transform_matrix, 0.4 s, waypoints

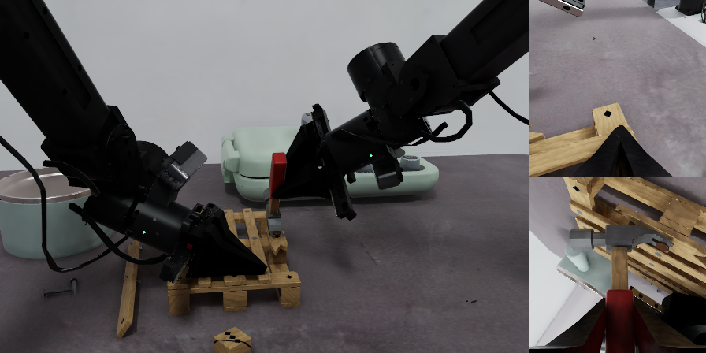R 379 -42 108, 34 76 -55, -85 0 -52, 20. L 282 1 47, -27 -88 -38, -95 30 -3, 0. Camera -227 59 315, 94 -13 -30, -13 -99 0
right matrix: 0.396 -0.853 0.341 0.379 -0.649 0.003 0.761 -0.042 -0.650 -0.523 -0.552 0.108; gripper: 0.020
left matrix: -0.142 -0.953 -0.266 0.282 -0.356 0.300 -0.885 0.001 0.924 -0.031 -0.382 0.047; gripper: 0.000

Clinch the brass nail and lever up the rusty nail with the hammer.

right matrix: 0.217 -0.957 0.191 0.396 -0.643 0.007 0.766 -0.042 -0.735 -0.289 -0.614 0.108; gripper: 0.008
left matrix: -0.141 -0.964 -0.227 0.286 -0.471 0.267 -0.840 0.011 0.871 -0.011 -0.492 0.019
